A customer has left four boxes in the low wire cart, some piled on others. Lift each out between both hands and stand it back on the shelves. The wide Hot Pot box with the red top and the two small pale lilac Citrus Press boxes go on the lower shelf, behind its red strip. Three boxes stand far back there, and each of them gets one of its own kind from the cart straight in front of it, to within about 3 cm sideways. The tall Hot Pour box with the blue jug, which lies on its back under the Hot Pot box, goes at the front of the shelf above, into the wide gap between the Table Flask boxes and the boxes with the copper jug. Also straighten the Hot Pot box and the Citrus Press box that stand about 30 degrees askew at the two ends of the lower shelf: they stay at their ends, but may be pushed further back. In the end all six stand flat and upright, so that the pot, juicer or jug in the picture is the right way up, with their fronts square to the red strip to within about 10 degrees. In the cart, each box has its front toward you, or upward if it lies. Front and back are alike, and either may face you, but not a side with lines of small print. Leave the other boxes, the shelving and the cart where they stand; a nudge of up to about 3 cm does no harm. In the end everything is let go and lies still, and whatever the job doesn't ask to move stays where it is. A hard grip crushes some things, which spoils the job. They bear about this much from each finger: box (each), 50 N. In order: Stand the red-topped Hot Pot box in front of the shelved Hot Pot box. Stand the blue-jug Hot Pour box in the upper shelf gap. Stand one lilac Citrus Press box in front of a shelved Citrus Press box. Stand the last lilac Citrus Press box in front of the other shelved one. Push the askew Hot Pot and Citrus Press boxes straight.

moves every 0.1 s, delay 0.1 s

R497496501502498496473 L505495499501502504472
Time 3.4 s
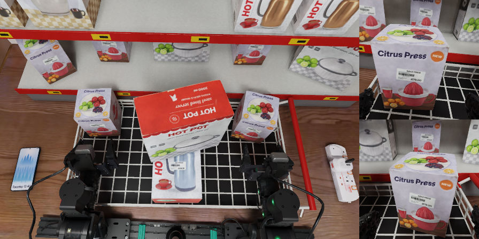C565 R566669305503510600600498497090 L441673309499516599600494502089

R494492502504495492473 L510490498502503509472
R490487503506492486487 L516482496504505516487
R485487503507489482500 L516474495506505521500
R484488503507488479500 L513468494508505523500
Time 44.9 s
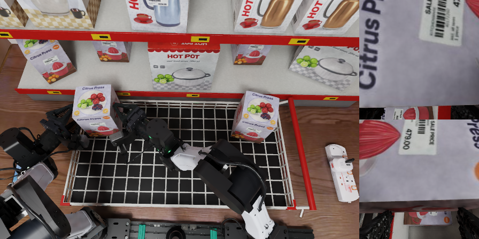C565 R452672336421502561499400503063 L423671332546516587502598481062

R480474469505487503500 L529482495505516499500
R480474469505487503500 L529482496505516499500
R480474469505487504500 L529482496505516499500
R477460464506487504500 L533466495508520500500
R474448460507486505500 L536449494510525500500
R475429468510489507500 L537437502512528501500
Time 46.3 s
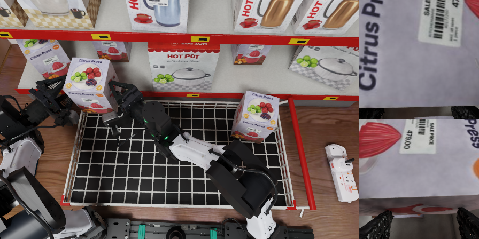C565 R453653348428495569503400496063 L423650349559509580497600492062

R467473509508490502500 L540482528502526497500
R464473507508488502500 L539481530502525497500
R461474505507487502500 L539482529502524498500
R461478505507487502500 L540486529502523498500
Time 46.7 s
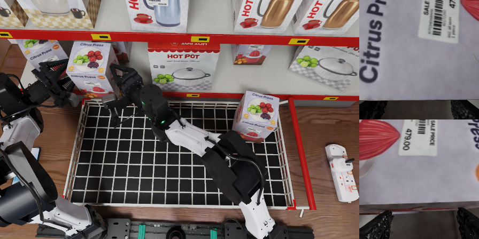C565 R453652362432495573502400495063 L423649363565508576497600492062

R461479505507486502500 L540488530502522498500
R462480495507485502500 L541489523502521498500
R462484489507484502500 L542493518501519498500
R461486486506483502500 L541495516501518499500
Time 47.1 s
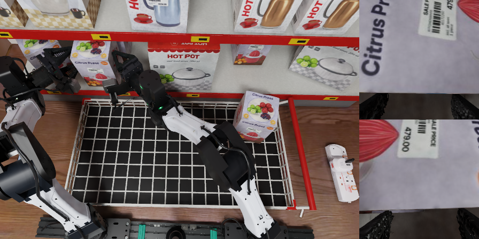C565 R453653374435494576502400494063 L423651373568507573498600492062

R460493482504482502500 L541502512500517499500
R460497476502482502500 L542507507499517499500
R460497471501482502500 L542506503499517499500
R459493468501482502500 L541502501501517500500
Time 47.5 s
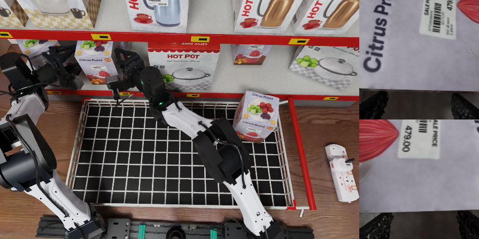C565 R453659379435497576501400497063 L423657378568510572499599487062

R459488467502482503500 L541496500502516500500
R459486467503482503500 L540493500503516500500
R459485467503482503500 L541492500503516500500
R459484466504482503500 L541491500503516500500
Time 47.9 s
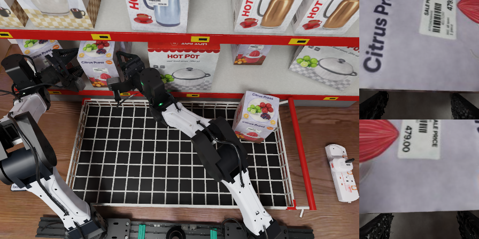C565 R453662379435499576501400500063 L423660378568512572499599484062

R460484467504482503500 L540490499503516500500
R460485467504482502500 L540489499503516500500
R460486467503482502500 L539488499503515499500
R461484467504482502500 L539487499504515499500
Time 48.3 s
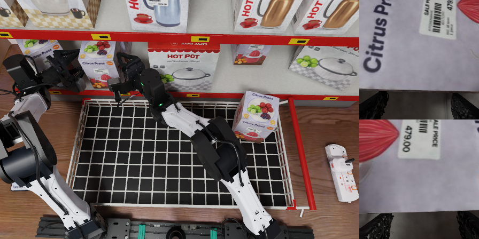C565 R453665380435500576501400501063 L423662379568513572499598483062

R461483467504482502500 L539486499504515499500
R461483467504482502500 L539486499504515499500
R461483467504483502500 L539486498504515499500
R461483467504483502500 L539486498504515499500
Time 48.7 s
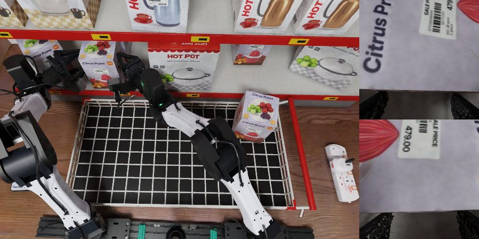C565 R453665380435500576501400501063 L423662379568513572499599483062

R461483467504483502500 L540486498503515499500
R461483467504483502500 L540487498503515499500
R461483467504483502500 L539486498504515499500
R461483467504483502500 L539486498504516499500
R472484477504487502500 L528487500503511500500
R484485487503492502500 L516488503503507501500
R488486490503494502500 L513488504503505501500
R498486493503496501500 L501488504504503501500
R509486497503498501500 L488488503503501502500
R513488484502499501500 L486490493503501501500
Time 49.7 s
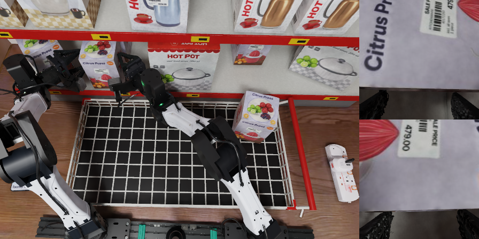C565 R454665380435500576501400502063 L423662379568513572499599483062

R513485470501500501500 L487493482504500501500
R518472464502502502500 L491497472503500501500
R522459464504504504500 L498497466503500501500
R519455466505504505500 L502486468506500503500
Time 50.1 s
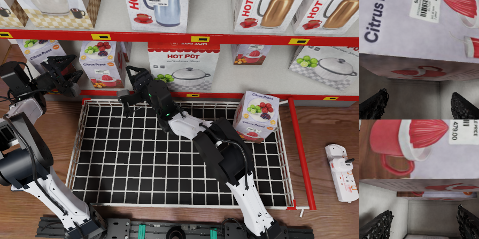C565 R460674372437508577497400507063 L418666374566514574501598481062

R522462468504505505500 L508481470506501503500
R526471469502505504500 L513484471505501502500
R528475472501505503500 L515487473505501502500
R529474474502505504500 L522490475504502502500
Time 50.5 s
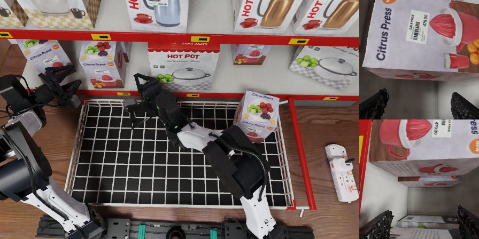C565 R469672362441509580497400509063 L419666364564512576499599485062

R532471476502505505500 L527491477503502501500
R534473477502505504500 L532491479504503500500
R535474479502505504500 L538492482503503500500
R537475481502505504500 L545494485501504498500
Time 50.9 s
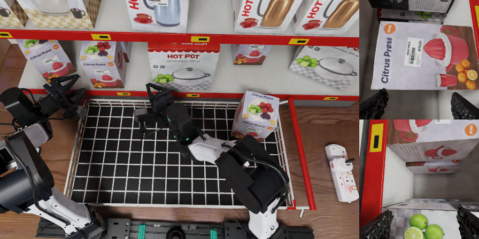C565 R481672352446512583497401512063 L426666355565510575498599489062

R540477483501506504500 L546494486501504499500
R527476489502504504500 L531493492
R525476489503503505500 L530493493501502499500
R529479487502503504500 L535492493503502500500
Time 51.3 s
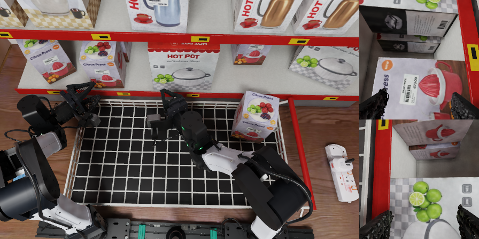C565 R492671348450514586498401515063 L438667351568509573498599490062

R536481484501504503500 L544493490502503499500
R524477489503503504500 L531492494
R523478489503502504500 L529493495502501499500
R528484486501503503500 L533493494503502499500
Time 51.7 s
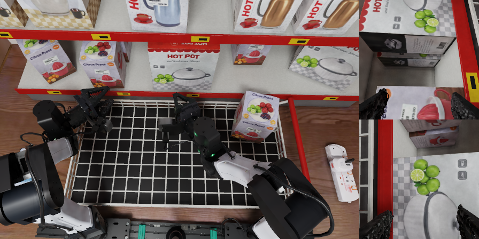C565 R502671343455515588500401517063 L449668347571507570498600492062

R536484483501504503500 L543494490502503499500
R524481488502502503500 L530493494
R523483488502502503500 L529492494502501499500
R527486486501502502500 L533492494504501499500
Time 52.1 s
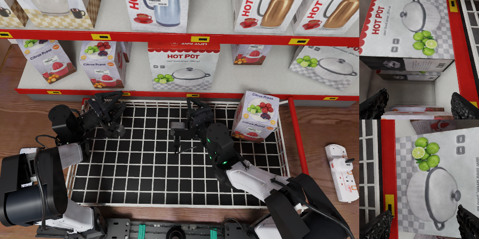C565 R512670339460517590501402519063 L459669344574506567498600493062

R534487482500503502500 L542494490503503499500
R521484487502500503500 L529494494
R520484487502500504500 L527493495502501499500
R524489484501500503500 L532492494504501499500
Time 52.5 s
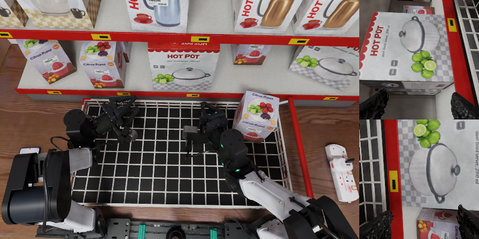C565 R523670335465520592502402522063 L471669340577505563498600495062

R532489481500501502500 L542493490504502499500
R519486486502499503500 L529494494
R517486487503499503500 L527494496502500499500
R522491485501499502500 L531493495503500499500
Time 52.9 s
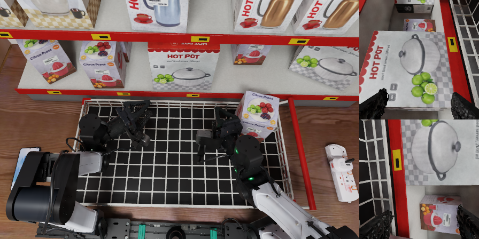C565 R534670330470522593504403524063 L482670336580503560497600498062

R530492482500500501500 L541495491503502498500
R517487487503498502500 L528496495
R515487487503497501500 L527499496500500499500
R520493485501498500500 L531502495500500499500
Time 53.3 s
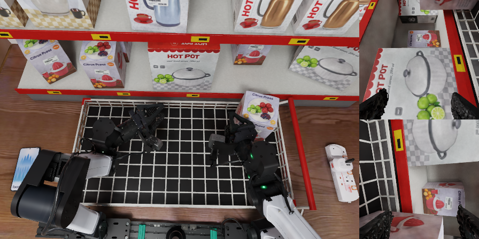C565 R544670326474524594506404526063 L492668333582500557498600502062

R528493482501499500500 L541503492501502499500
R514489487503496500500 L528503497
R513491488503495500500 L527501498500499499500
R518495487502496499500 L533498497502500499500
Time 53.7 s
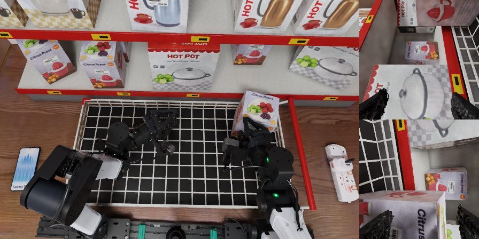C565 R555670321479527594509405529063 L503670329584501554498600502062

R526496484501497499500 L542497494503502499500
R512493488503494499500 L530495500503500499500
R510493489503493499500 L530492501504499498500
R515496488502494499500 L535492500505500498500
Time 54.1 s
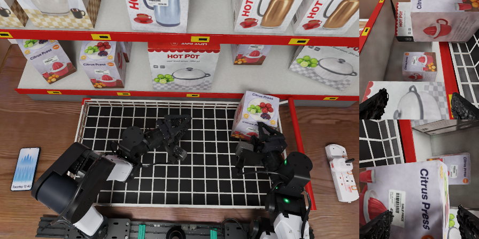C565 R565671318483529594511405531063 L514672325586500550499600502062

R524496486502495498500 L544493496505502499500
R522495487502494498500 L544494496504501499500
R517493489503492497500 L540493497505500499500
R512489492504491497500 L534495498504500499500
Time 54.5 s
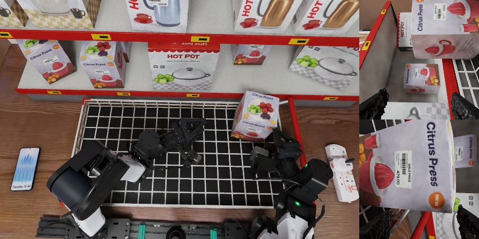C565 R578675312488532594515407534063 L527672321589499546499600504062

R509486496505491496500 L528495499504499499500
R504481499507491495500 L521494501503499499500
R503480501507492495500 L519493501503499499500
R503481501506493496500 L518493501503499499500
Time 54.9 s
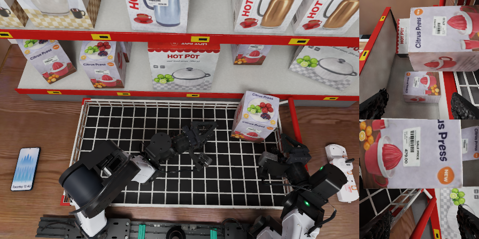C565 R583676310487533594515407535063 L533672320589498546500600505062

R504482501505494496500 L519494499503500499500
R504483502505495495500 L517495499
R504482502506495495500 L516495500
R504483502505495495500 L516495500
